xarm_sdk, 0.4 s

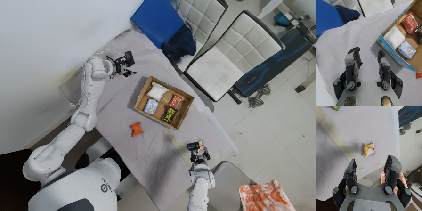R 563 -234 160, 36 18 -91, 88 -39 27, 84. L 565 434 200, 66 -25 -71, -34 -94 1, 47. Camera 498 86 1146, 5 7 -100, 78 -62 -1
right.set_servo_cartesian([562.9, -234.4, 160.1, 163.5, -17.7, 71.0])
right.set_gripper_position(595)
left.set_servo_cartesian([565.2, 434.2, 200.4, 179.3, -44.5, -19.4])
left.set_gripper_position(334)

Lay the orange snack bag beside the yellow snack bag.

right.set_servo_cartesian([556.8, -201.8, 156.1, 163.7, -18.3, 71.8])
right.set_gripper_position(603)
left.set_servo_cartesian([565.3, 434.3, 200.6, 179.3, -44.6, -19.4])
left.set_gripper_position(337)
